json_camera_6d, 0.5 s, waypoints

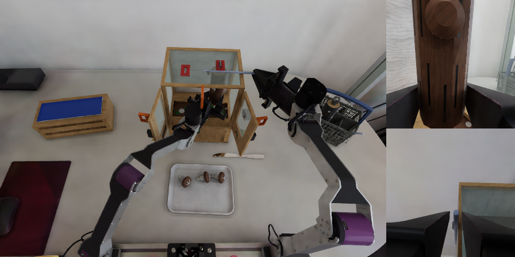R 203 -177 670, -56 -71 43, 0 52 85, 19. L 97 -138 842, 53 -72 44, 84 46 -27, 51. Camera 848, 1 -52 -85
{"right": {"position": [0.203, -0.177, 0.670], "rotation": [0.830, -0.478, 0.289, 0.003, 0.520, 0.854], "gripper": 0.019}, "left": {"position": [0.097, -0.138, 0.842], "rotation": [0.008, -0.521, -0.853, 0.845, 0.460, -0.273], "gripper": 0.051}}

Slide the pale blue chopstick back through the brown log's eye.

{"right": {"position": [0.220, -0.179, 0.666], "rotation": [0.830, -0.477, 0.289, 0.002, 0.521, 0.854], "gripper": 0.000}, "left": {"position": [0.097, -0.138, 0.841], "rotation": [0.005, -0.520, -0.854, 0.846, 0.457, -0.273], "gripper": 0.010}}
